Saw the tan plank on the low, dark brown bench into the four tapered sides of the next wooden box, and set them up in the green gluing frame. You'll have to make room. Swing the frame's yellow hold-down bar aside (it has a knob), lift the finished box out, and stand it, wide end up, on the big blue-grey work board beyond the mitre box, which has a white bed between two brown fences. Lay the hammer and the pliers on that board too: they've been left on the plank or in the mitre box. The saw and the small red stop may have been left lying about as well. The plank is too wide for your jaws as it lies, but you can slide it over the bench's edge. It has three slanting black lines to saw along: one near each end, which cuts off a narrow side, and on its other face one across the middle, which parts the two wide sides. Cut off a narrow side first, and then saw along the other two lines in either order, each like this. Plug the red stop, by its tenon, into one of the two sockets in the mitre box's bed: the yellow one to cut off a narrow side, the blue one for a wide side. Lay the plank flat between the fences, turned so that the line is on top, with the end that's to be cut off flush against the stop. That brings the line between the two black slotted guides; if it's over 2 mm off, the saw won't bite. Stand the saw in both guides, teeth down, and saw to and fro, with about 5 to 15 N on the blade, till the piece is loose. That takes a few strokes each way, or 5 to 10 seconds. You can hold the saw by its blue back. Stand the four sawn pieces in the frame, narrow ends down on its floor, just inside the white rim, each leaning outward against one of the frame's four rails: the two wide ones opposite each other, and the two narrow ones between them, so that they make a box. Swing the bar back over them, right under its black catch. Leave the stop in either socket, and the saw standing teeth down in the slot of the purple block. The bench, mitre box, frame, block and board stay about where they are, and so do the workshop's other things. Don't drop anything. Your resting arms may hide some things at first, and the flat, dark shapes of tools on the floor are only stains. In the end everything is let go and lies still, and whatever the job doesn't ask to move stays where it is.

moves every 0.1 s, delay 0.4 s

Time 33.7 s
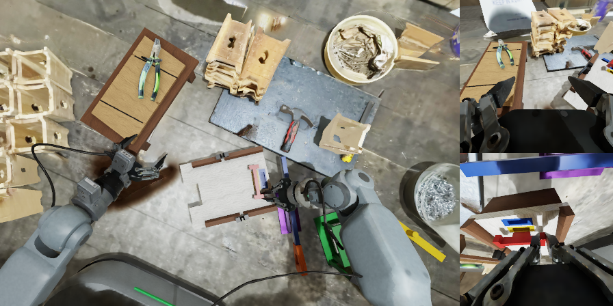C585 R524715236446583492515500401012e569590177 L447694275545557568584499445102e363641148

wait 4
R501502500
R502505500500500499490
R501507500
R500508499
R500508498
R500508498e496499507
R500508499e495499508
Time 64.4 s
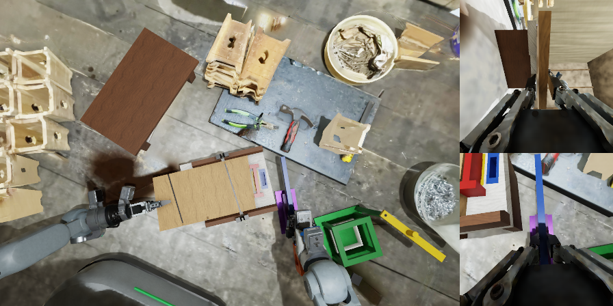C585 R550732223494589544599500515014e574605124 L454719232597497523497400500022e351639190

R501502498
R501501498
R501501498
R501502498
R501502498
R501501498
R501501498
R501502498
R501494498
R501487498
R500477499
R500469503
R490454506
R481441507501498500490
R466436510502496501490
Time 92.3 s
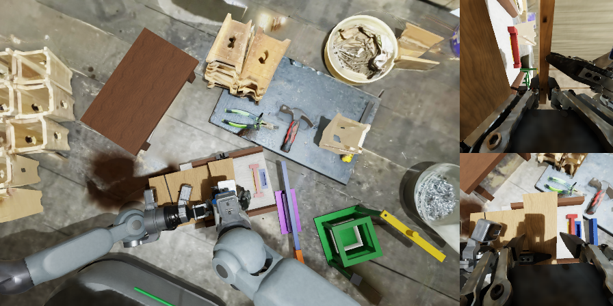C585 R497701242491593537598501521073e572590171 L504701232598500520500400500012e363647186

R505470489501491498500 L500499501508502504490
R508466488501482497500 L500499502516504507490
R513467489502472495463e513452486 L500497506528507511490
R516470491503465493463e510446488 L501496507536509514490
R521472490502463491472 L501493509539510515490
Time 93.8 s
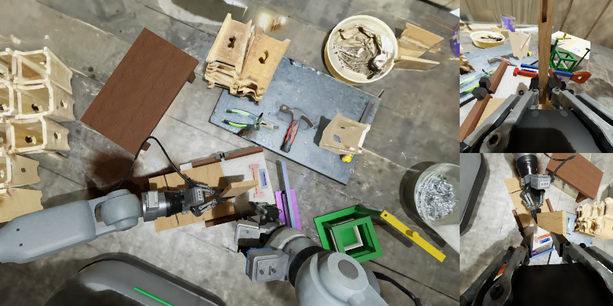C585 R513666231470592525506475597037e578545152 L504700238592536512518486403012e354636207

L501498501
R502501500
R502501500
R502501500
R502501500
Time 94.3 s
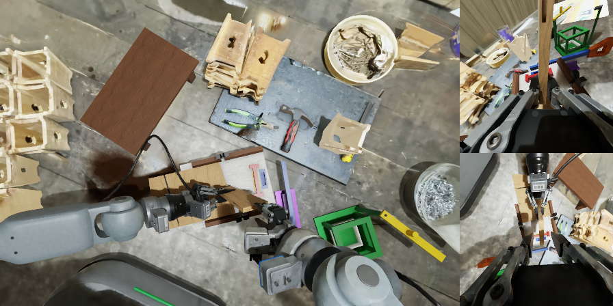C585 R515663230468592524493473596037e578542149 L504698240588544518506528404012e354633213

R502501500
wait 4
R497512503
R493522506
R491527507
R491527508
R491526507
R491525506e498519518
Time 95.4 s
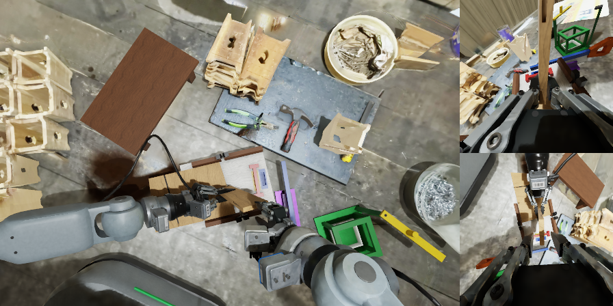C585 R515666231468592524494473596037e578544151 L504698240588545518506528404012e354633213

R494515504500500500463e500513509
R497505502500500501463
R499499502501500501474
R499499500500500500489
R499499500500500500489
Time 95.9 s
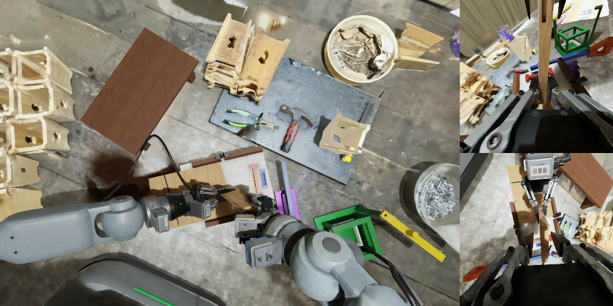C585 R511679234469592524494473596032e577550162 L504698240588545518506528404012e354633213

R499500500500500500489
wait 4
L499500500500500500525
L499500500500500500525
L500500500500500500520
L501500499500500499506
hold
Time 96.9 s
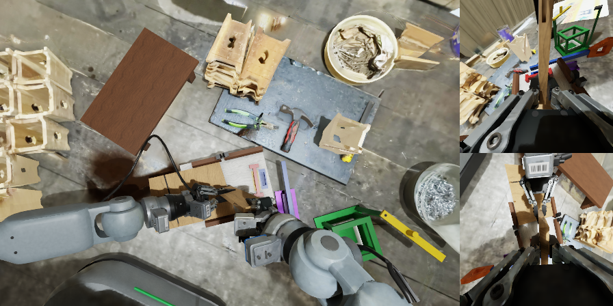C585 R511679235468592524494473596012e577551162 L504698240588545518506528404013e354633213

hold
L500500498
L492496496
L484492495
R511500495500499498490 L474487493
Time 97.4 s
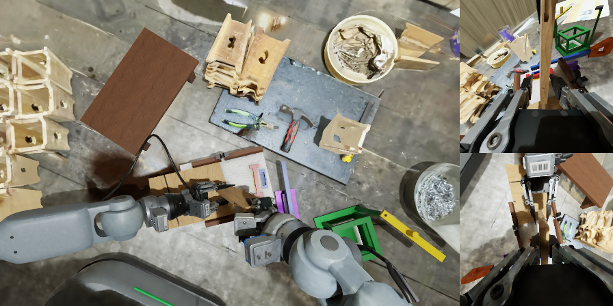C585 R511679235468592524494473596012e577551162 L504698240588544519507528404035e353633213

R522501490499499497490 L470483491
R542503481499499494490 L461490489510504499500
R556504476499498492490 L455499487521507497500
R562504472498499491490 L447513484527509498500
R561503473498499491490e508503457 L445519484529510498500
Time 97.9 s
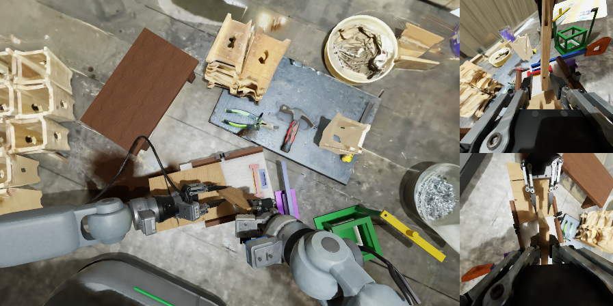C585 R513679233469592523492473596012e578551160 L496695239588544519507528404035e346628212

R562503474498499491490e507507456 L443522486531509498500
R562503474498499491490 L442523487532507498500e489494484
R563503475498499491490 L442523487532506499500e493500482
R563504474498499491490 L442523490532504499500
R563504473498499491490e500513460 L444522492533502499500
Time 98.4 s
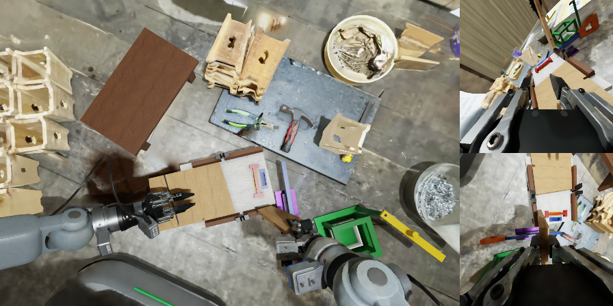C585 R540682220482597519484478596012e581549143 L473694235594527523498568427035e334616209

R563503473498499491490e499517459 L444524490532502499500
R563503474499499491490 L457536492523502500500
R563503475499499490490 L470548495515501501500
R562504472498500491490 L486544499508500501500
R562504472498500491490 L493538502503499502500
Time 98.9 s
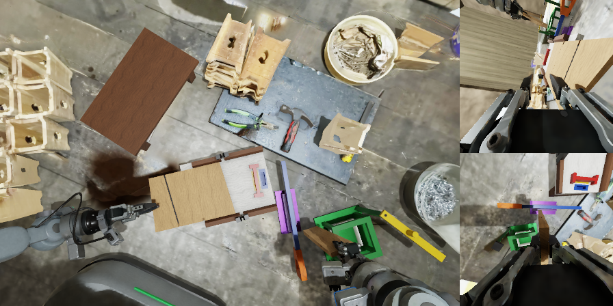C585 R571684205497599515477485596012e581553125 L445701230597505524500598481035e332618202

R543517482499500494490e500508495 L496521503
R522531491e504502517 L498508501
R508535495
R506533495
R504519496 Le500501495
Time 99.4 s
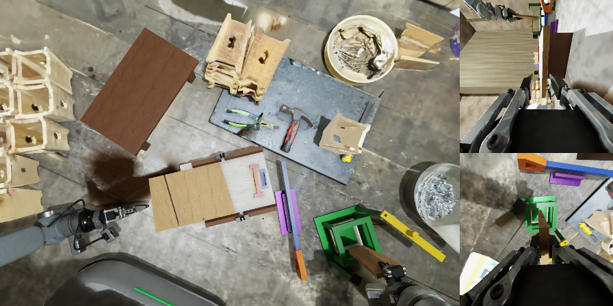C585 R600686192513598512472492596012e579559112 L436718228597499524501600500035e342631197

R504506496 Le500501495
R504500499
R503500500 L501501498
R503500500 L501501498
R503500500
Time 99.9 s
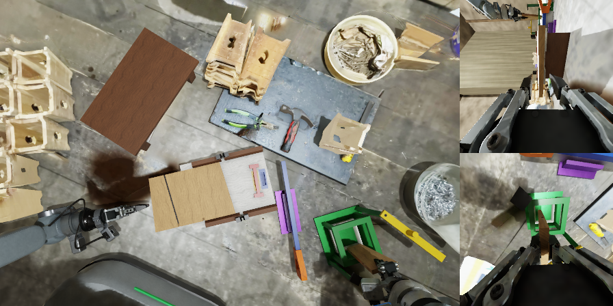C585 R603699191513598512471492595012e581559121 L435719228597500524500600501035e343632196

R503499500
R503499500
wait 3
R502511499
R502521498
R501527495
R501528494
R501524496
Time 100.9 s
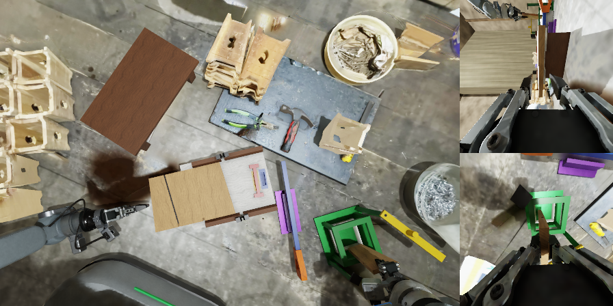C585 R603700191513598512472492596012e582559122 L435719228597500524500600501035e343632195

R501520496500500499490
R501515499
R500513499
R500507500
R500503500
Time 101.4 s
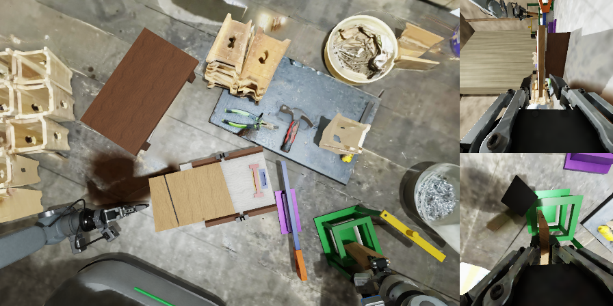C585 R604712190514598512472492596012e583562132 L435719228597500524500600501035e343632195

hold
hold
hold
hold
R500502500
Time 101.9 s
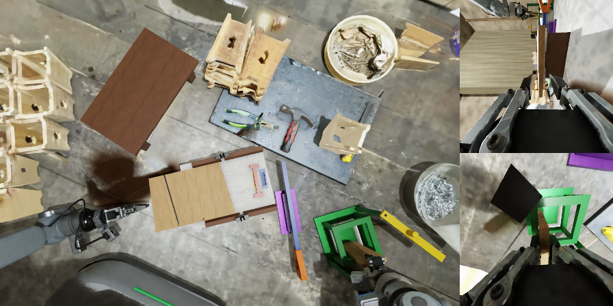C585 R604716190514598513472492596012e583564135 L435719228597500524500600501035e343632195

R500503500
R500502499500500500516
R500501500500500500516
R500501500500500500514
R500500499500500500505
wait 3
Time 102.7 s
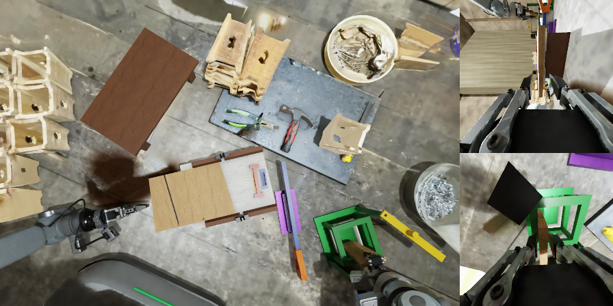C585 R604716190514598513472492596024e583564135 L435719228597500524500600501035e343632195

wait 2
R498486498
R496473496
R491457496
R488447496
R472464513503510504500
R457485530505520506500
R448500537504524507500e505504528
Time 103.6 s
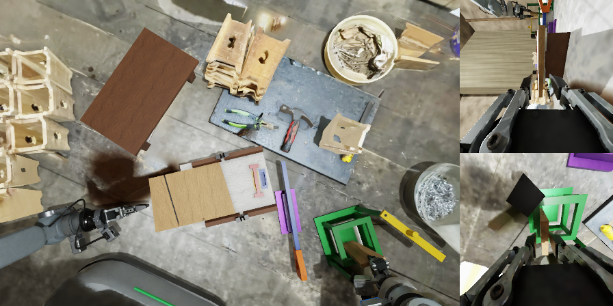C585 R604709187515598512472493596026e583562129 L435719228597500524500600501035e343632195

R444509537504528508500e505510535
R441513538504529509500
R442513539504528508500
R444513539503528508500
R443512538503529509500
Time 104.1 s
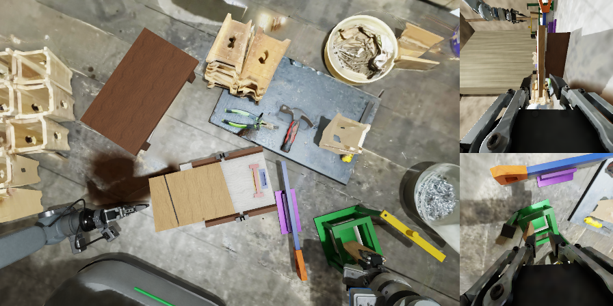C585 R588698198511598514505486599026e582561123 L435719228597500524500600501035e343632195

R444512539503529509500
R445512539503529508500
R445513540502530508500
R447512540501530508500
R447513542501531509500
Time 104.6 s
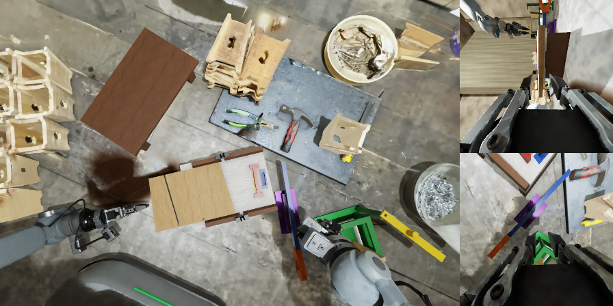C585 R559704218504599516559484579026e582570144 L435719228597500524500600501035e343632195

R446513541501530509500
R459510532501523507500e483521531
R470507524502516505500e485508528
R491504512501508501500
R499502504
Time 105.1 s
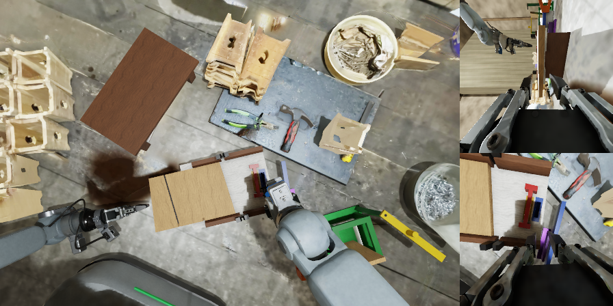C585 R531709238498598519594495535026e577581165 L435719228597500524500600501035e343632195

hold
hold
hold
hold
hold
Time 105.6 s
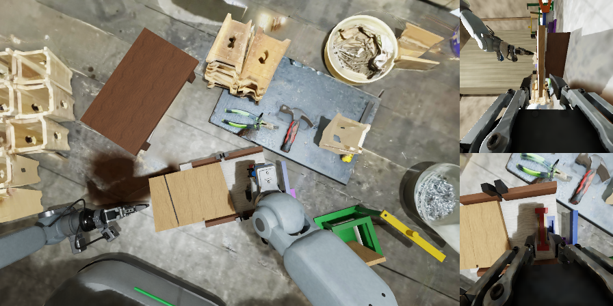C585 R521712246496598521599501516026e572586174 L435719228597500524500600501035e343632195

hold
R499508503
R499517505
R499522503
R500523502e489499518
R500513502500500500474e491491518
R503503502500500499474
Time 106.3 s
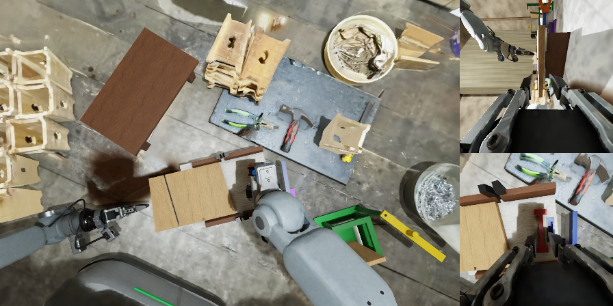C585 R521714247496598521599501516026e571586175 L435719228597500524500600501035e343632195

R503500500500500500483
R500500499500500500491
R500500499500500500491
R500500500500500500491
hold
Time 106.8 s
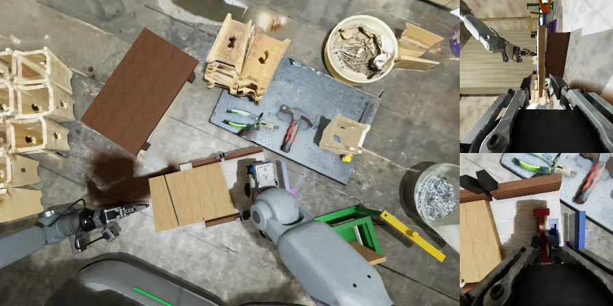C585 R520720248496598521599501516010e568587181 L435719228597500524500600501035e343632195

hold
R500495499
R500490499
R500487500
R499487500e499481507
R504490501e499480509
R509492503
R514496503
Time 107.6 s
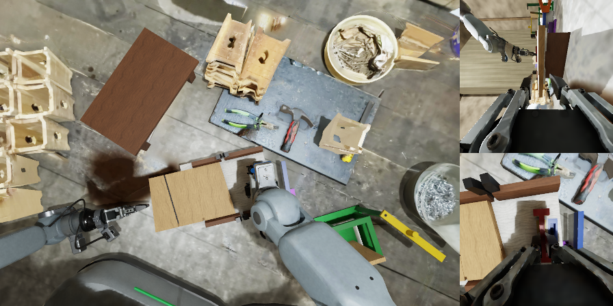C585 R521718248496598521599501516010e568585181 L435719228597500524500600501035e343632195

R517498504
R513499503e499491503
R506499502e498492505
hold
hold
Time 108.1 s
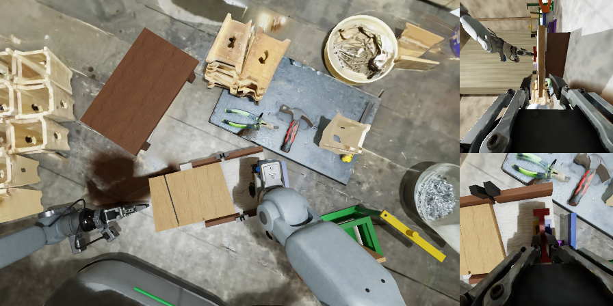C585 R524715249495598521599501516010e569579182 L435719228597500524500600501035e343632195

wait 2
R500504501
R500508502502500500491
R500510500
R499511496
R499510498e494499508
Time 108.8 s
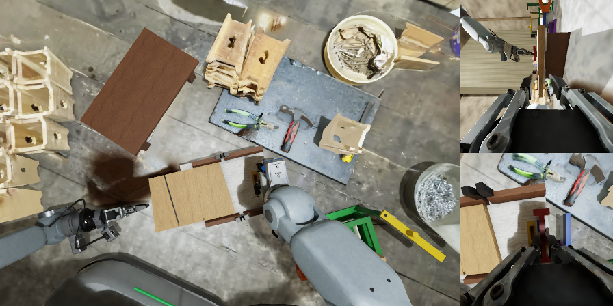C585 R527715250496598521599501516010e568577183 L435719228597500524500600501035e343632195

R499510499e494498510
R500505500500500500519
R500501500500500500519
R500500499500500500516
R500501499500500500506
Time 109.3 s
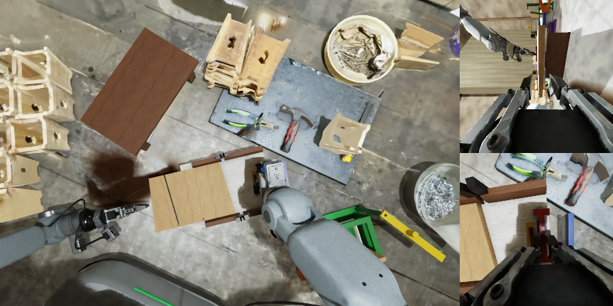C585 R526719250496597523599500515010e567579184 L435719228597500524500600501035e343632195

hold
hold
hold
hold
hold
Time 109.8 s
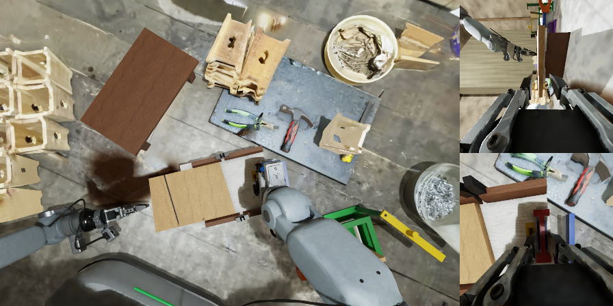C585 R526720250496597523599500515027e566579185 L435719228597500524500600501035e343632196

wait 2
L511500502
L522501505
L529498507
L529497508
L527497508
L526497508
L516497506500501499465
L506497504500501499465
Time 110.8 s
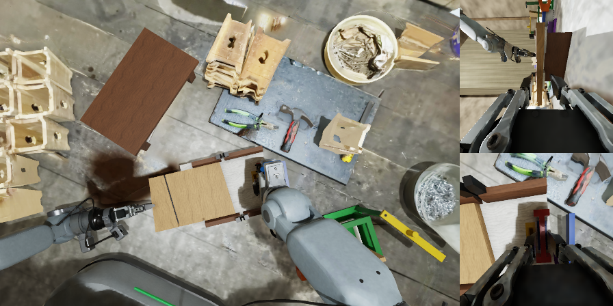C585 R526720250496597523599500516028e566579185 L443720229597501524499600500035e345634196

L500499502500500500476
L499500501500500500489
L499500501500500500489
L499500500500500500489
R501487497 L499489500
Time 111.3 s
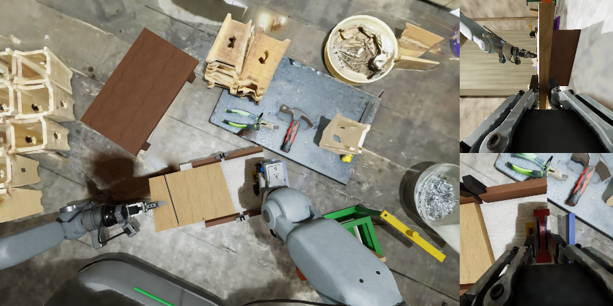C585 R526720250496597523599500516028e567578185 L451719231597500523500600500012e348635197

R501474494 L500478501
R511474483503500501500 L501468501487499498490
R518481471505499501500 L504463501473499495490
R527492456506500500500 L505461501467499494490
R526495454508500501500 L506462500465499494490
R527502452507500501508 L507464498464498493490
R527506454506501501508 L507465498464497492490
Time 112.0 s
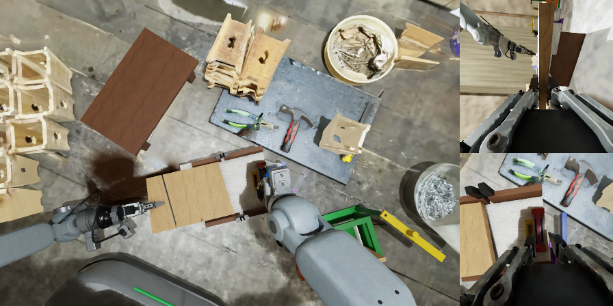C585 R530712246496596526599500516028e571573178 L450713231597504524500599485012e341629198

R524519461506501501506e509511457 L506469498464497492490
R522532465505501501500e505520469 L505472497464497492490
R517533472503501501500 L506476497465497492490
R515525482502501500500 L506479499465496491490
R508513492 L506484500465496491490
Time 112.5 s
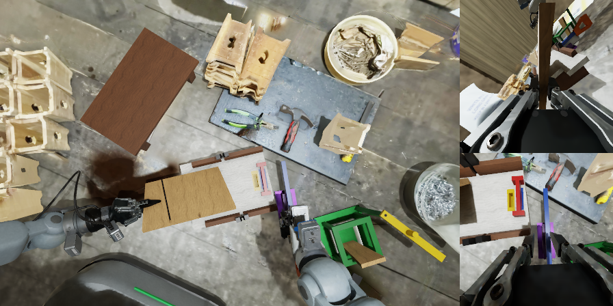C585 R545713225496592539599497516034e581571154 L451699232596512524510568427012e330615203

R504505497 L505488499466496491490
L505493499466496489490e500500501
L504497499466496489490e501506495
L503503501466495489490
L502508501466496489490
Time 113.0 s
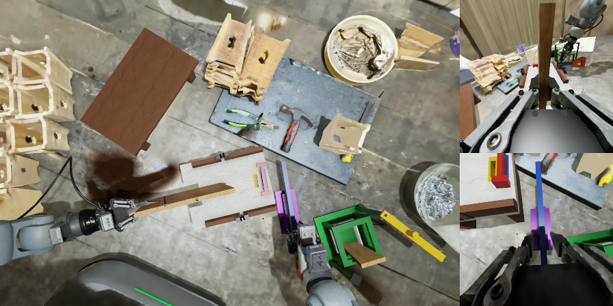C585 R551724214496590544599498514035e582577146 L452691232596515524523506403012e327607208

L503513500467497488490
L503516501467496488490e509524482
L502520502466497487490e511528479
L500522503466497487490
L499526505467497488490
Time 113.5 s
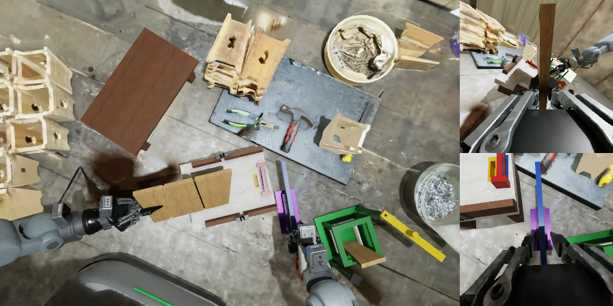C585 R551724214496590544599498515035e582577147 L454693232597512523525441423012e329610207

L501527504467498487490
L501522504473498489490
L500518503480499492490
L499509502490500496490
L500502503
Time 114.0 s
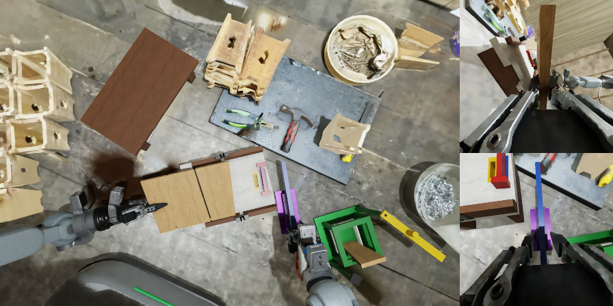C585 R551724214496590544599498515035e582577147 L455703232597504522509403476012e336623200

L501498502
L501497502
L501497502
L501497502
L501497502
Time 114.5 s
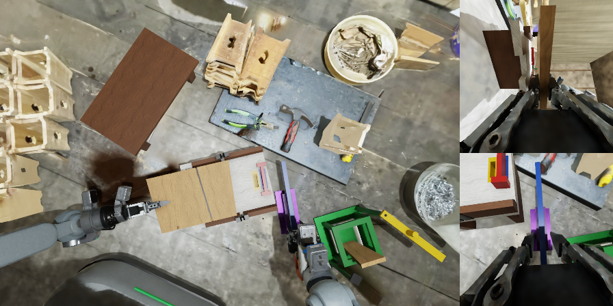C585 R551724214496590544599498515035e582577147 L455710232597501523501400500012e342630199

L501497502
L501498501
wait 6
L511503503
L523507506
L532509507500499499490
L533511507
L524514506
L515515505
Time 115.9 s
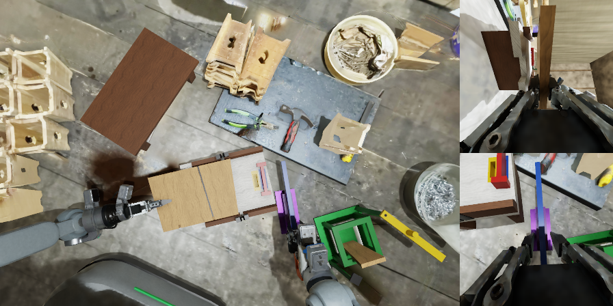C585 R551724214496590544599498515035e582577147 L456710233597500523500400500012e342630199

L510517504
L510516502
L510511502
L508508503
L509505503
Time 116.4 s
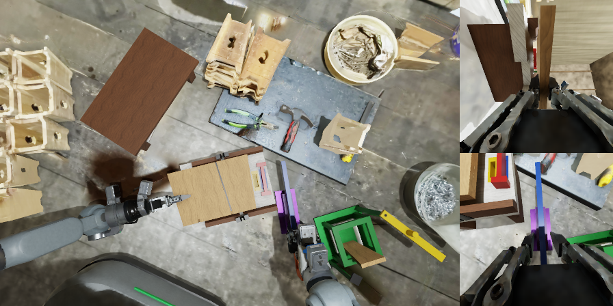C585 R551724214496590544599498515035e582577147 L471715236597499524499400500012e354639200

L509503503
L506501502500500500514
L502501501500500500512e503503495
L500502500500500500509e502502495
L500504500
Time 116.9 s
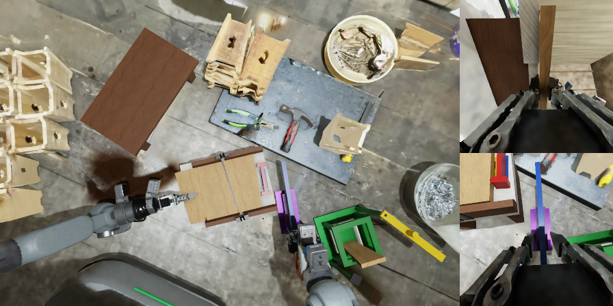C585 R551724214496590544599498515035e582577147 L475719237597499524499400500012e359642200

L499505499
L499505499
L499506499
L499505499
L499505499
